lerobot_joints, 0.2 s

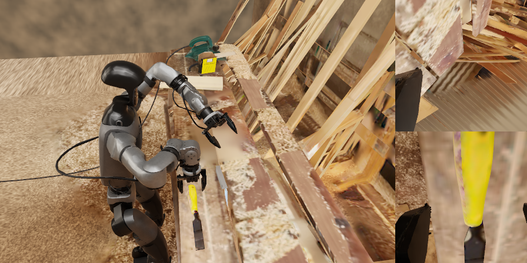R joints -81 -76 69 -37 13 68 75, 229 -185 72, 0 -6 -100, 100 -2 1, 67. L joints -142 36 -133 4 102 6 9, 367 -79 207, 52 -69 -50, 66 -5 75, 80. Camera 166 -857 829, 10 80 -59, 99 -12 0
{"right_j1.pos": -80.9, "right_j2.pos": -76.3, "right_j3.pos": 68.9, "right_j4.pos": -37.0, "right_j5.pos": 13.2, "right_j6.pos": 68.3, "right_j7.pos": 75.0, "right_grip.pos": 84, "left_j1.pos": -141.8, "left_j2.pos": 35.6, "left_j3.pos": -132.7, "left_j4.pos": 3.7, "left_j5.pos": 102.4, "left_j6.pos": 6.5, "left_j7.pos": 8.5, "left_grip.pos": 100}

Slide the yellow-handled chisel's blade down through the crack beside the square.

{"right_j1.pos": -83.5, "right_j2.pos": -76.1, "right_j3.pos": 71.9, "right_j4.pos": -37.9, "right_j5.pos": 16.4, "right_j6.pos": 69.3, "right_j7.pos": 72.2, "right_grip.pos": 82, "left_j1.pos": -141.8, "left_j2.pos": 35.6, "left_j3.pos": -132.7, "left_j4.pos": 3.7, "left_j5.pos": 102.4, "left_j6.pos": 6.5, "left_j7.pos": 8.5, "left_grip.pos": 100}
